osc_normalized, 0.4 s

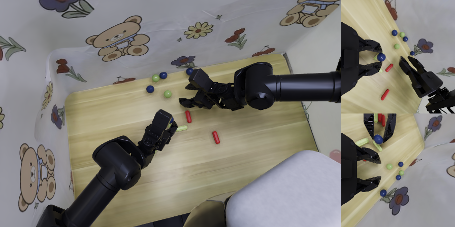R 458 7 71, 42 45 -79, 74 -67 1, 48. L 365 91 66, 48 -43 -76, -67 -74 -1, 34. Camera 197 125 956, 21 -5 -98, -22 -97 0

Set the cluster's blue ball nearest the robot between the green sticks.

[0.039, 0.147, -0.033, -0.004, -0.006, -0.042, -0.05, -0.160, 0.036, -0.089, -0.002, -0.010, -0.049, 1.00]
